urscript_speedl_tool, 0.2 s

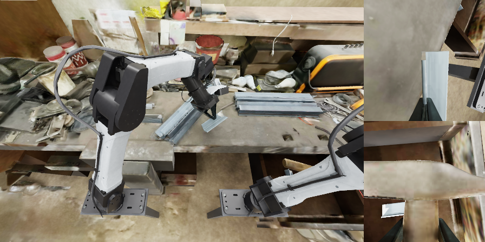R 575 520 115, 31 94 -14, -21 -8 -97, 28. L 121 453 347, 54 79 -30, 41 -55 -73, 3. Camera 561, 0 81 58, 100 0 0

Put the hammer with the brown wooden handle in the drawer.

speedl(in_tool([0.016, 0.101, 0.220, 0.08, -0.04, -0.18]), a=5) # right
rq_move(246) # right
speedl(in_tool([0.105, 0.099, 0.159, -0.42, 0.24, -0.87]), a=5) # left
rq_move(255) # left
